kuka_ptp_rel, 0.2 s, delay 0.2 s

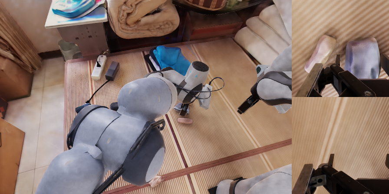R joints 5 -28 -40 -159 -24 135 -32, 309 -490 164, 0 0 -100, -32 95 0, 88. L joints -40 53 -15 -78 16 129 -113, 457 -276 11, 0 0 -100, -80 59 0, 72. Camera 88 59 794, 54 -16 -83, -29 -96 0

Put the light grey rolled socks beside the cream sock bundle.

R: GRIP(88.0)
L: PTP_REL {A1 0.56, A2 -3.08, A3 -0.54, A4 -1.05, A5 -0.59, A6 -2.03, A7 0.37}
L: GRIP(72.5)
